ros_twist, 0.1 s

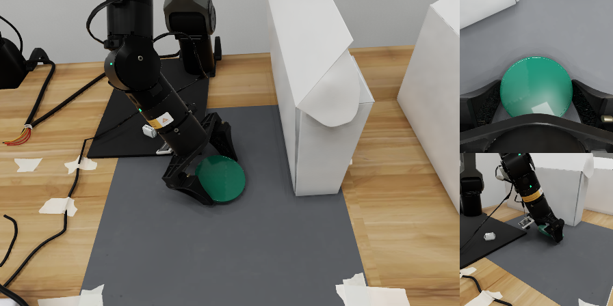R 335 60 20, 20 44 -88, 91 -40 1, 86. Camera 636 122 446, -64 -8 -77, -2 100 -8

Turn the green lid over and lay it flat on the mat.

twist: {linear: {x: 0.000, y: 0.000, z: 0.000}, angular: {x: 0.00, y: 0.00, z: 0.00}}
gripper: {position: 0.084}
